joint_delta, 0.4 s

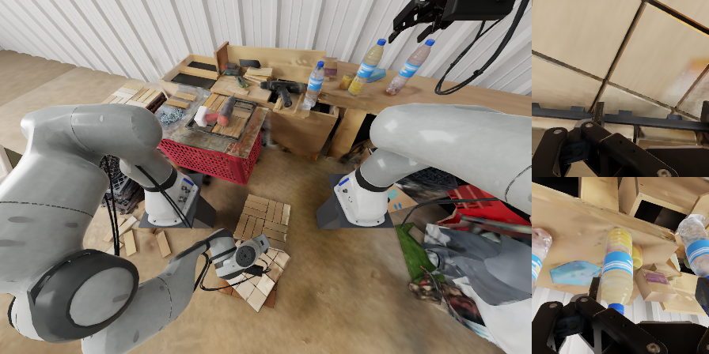R joints -4 -63 -7 -161 -2 126 -7, 348 -438 780, 46 1 -89, -1 100 0, 88. L joints 4 -89 -153 -107 -103 156 -54, -194 58 63, 17 -4 -98, 22 98 0, 88. Camera -261 1 987, 48 0 -88, 0 -100 0

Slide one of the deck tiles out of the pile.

L534492506475411478625500
